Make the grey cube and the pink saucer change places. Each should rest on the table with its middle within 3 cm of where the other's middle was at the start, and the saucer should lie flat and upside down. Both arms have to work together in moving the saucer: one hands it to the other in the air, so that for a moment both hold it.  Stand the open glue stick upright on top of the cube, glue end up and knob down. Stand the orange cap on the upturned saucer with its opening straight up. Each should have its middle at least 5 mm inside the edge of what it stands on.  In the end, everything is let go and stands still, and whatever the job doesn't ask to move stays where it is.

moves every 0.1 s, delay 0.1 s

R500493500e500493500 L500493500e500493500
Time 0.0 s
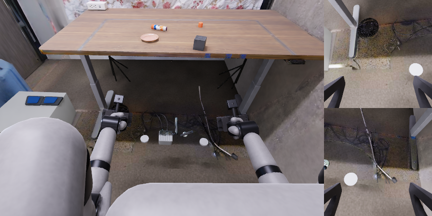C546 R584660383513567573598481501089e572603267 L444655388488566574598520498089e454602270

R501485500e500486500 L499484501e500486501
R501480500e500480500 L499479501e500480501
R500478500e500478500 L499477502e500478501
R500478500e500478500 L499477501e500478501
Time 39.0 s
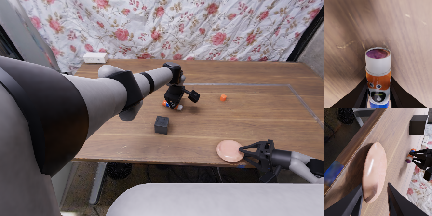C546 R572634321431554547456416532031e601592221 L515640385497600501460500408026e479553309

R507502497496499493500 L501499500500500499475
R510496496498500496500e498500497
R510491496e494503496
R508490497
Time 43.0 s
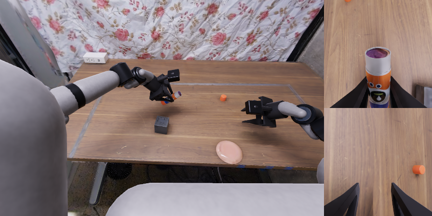C546 R580621355453576544507453588042e609587242 L512616374570571508495515401026e435557294

R505497533489515503500 L491492486499494482490
R504496533489514503500 L491492486498493482490e482515476
R504496534489515503505 L492493485498493482490e484516476
R504496534490515503505 L492495484499493482490
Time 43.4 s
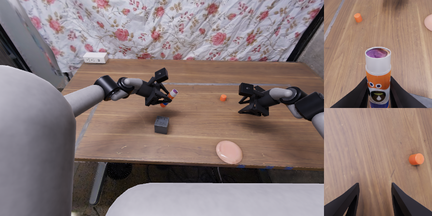C546 R582621367457581539528471591043e609584256 L510611369585550514509513401026e427562285

R502496534490515503500 L491497483499494482490
R502498533489515503500 L491496484499494482490
R500498533489515503500 L491496485499493482490
R500499534489515503500 L492497484499493482490
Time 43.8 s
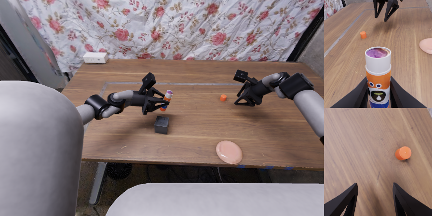C546 R583622379461586534549488586046e604581272 L507609363594526522521508403026e423567276

R498502530492511502500 L493503485498495486490
R496503525496506501500 L494506488499496490490
R496505519497504501500 L495504491500497492490
R498506515497504501500 L496502493500498494490
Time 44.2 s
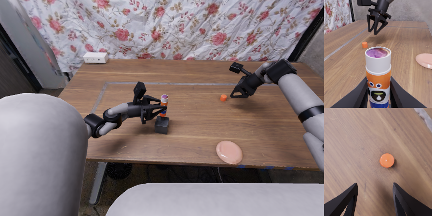C546 R583624390462587530561499579046e596576286 L504609357595509529528502404026e421571270

R498504512 L497504495500499496490
R497503509 L497506497
R499504507 L497507497500499498490
R500505506 L498508497
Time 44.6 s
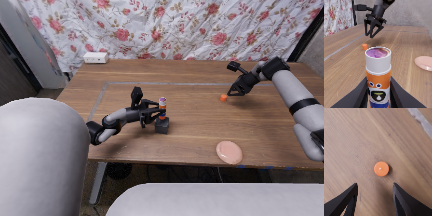C546 R582625395461587529563502578046e592574291 L503611355595504530530500405026e421573268

R500505506 L499507497
R501502505 L499504498
R501501502 L500504499
R503501501 L500505499
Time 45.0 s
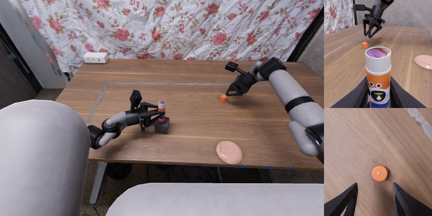C546 R581627396461587529563502578046e590573293 L503614355595503531531499405026e422575267

R503501500 L500504500
R503501500 L500502499
R503501500
R502501500
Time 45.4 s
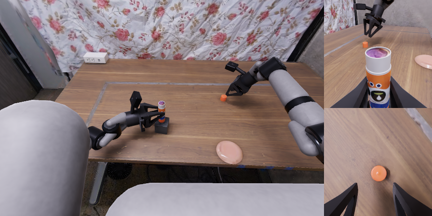C546 R581627396462588529563502578046e590573294 L503614355595503532532498405026e422576267

hold
hold
hold
hold
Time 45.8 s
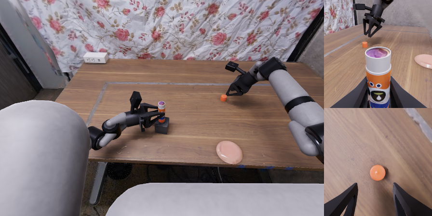C546 R581627397462588530563501578046e589573294 L502615355595503531531499405026e422576267

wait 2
R498508502 L500500500500500499527
R497516504 L500500500500500499527
R493521506 L500500500500500500523
R491521508 L500499500500500500505
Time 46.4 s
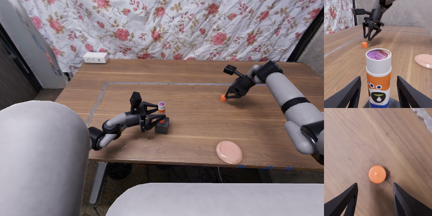C546 R581633397463588529563501578046e587573295 L503615354595502531531499405049e422576267

R492511508 L492494497
R493503506 L486490495
R497498505 L483488495
R500497503 L490492498
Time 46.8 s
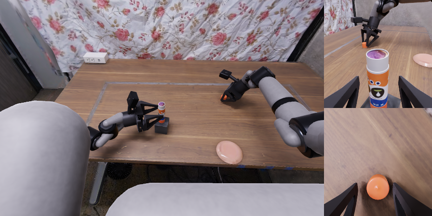C546 R579638399463588529563502578046e582572298 L499613353595503531531500405051e421574266

R499498501 L493494498
R500498501 L493493497
L492492497
R500498501 L492493498
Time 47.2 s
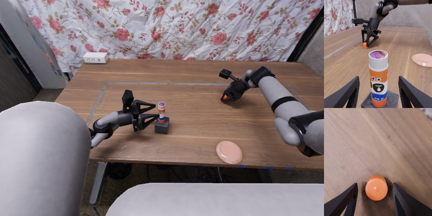C546 R579638399463588529563501578046e582571298 L496611352595503531531500405051e419571265

R500498501 L494494498
L494494498
L494493498
L495494498
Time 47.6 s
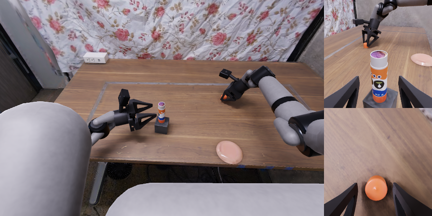C546 R578638399462588529563501578046e582571298 L494610352595503531531500405051e417568264

R500499501500500500460 L498496499
R500499500500500500460 L500497500
R500498500500500500469 L500497500
R500500500500500500475 L500498500
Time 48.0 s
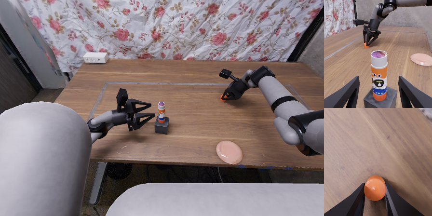C546 R578638399462588529563501578026e582571299 L493609351595503531531500405051e416567264

R499500499500500500475 L500497500
R500500499500500500475 L500498500
hold
hold
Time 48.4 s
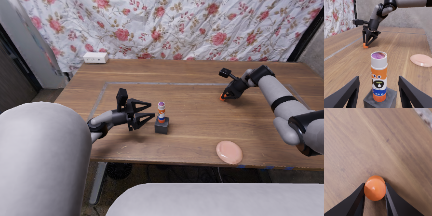C546 R578637400462588530563501578026e582571299 L493609351595503531531500405051e416567264

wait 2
R499494498499500501490 L501494498502501501500
R498489496499500502490 L502488496504502501500
R494478491499500508490 L507476491509505503500
R493472485498500514490 L510467488512508505500
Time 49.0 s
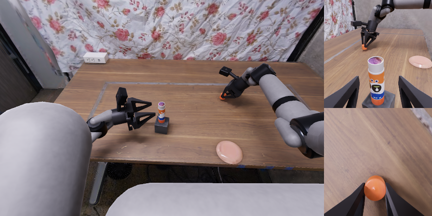C546 R577634399460587530563503578026e584573297 L493605350596501529529503404051e416566264

R491471478497500520490 L519459486516510507500
R491472475497500524490 L525457485519511508500
R488474472497500526490 L536461486520512508500
R485477470496500527490 L542467489520512508500
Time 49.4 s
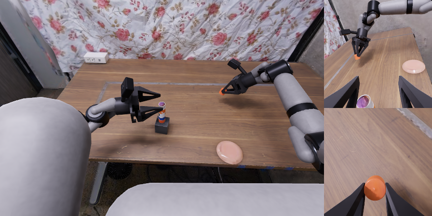C546 R571620392435571528559523578026e590578290 L502590343599505515513526404051e414560265

R483479468496499527490e512516476 L550477493519512507496
R483479468496499527490e511515475 L554485497519512506500
R486479468497500526490 L550494501516510505500
R485479468497500526490 L545499502514509505500
